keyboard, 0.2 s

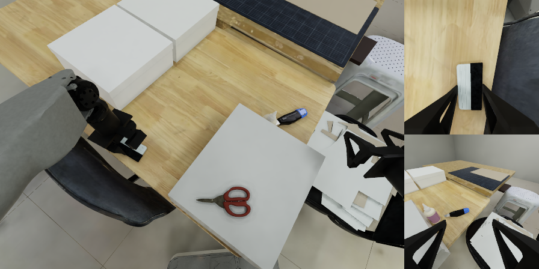R 407 403 200, -8 36 93, 100 0 9, 89. L -169 565 225, 27 95 -15, -49 0 -87, 48. Camera 578, 7 90 42, 100 -8 0

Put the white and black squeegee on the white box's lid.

L> d1 r6 w1 x45
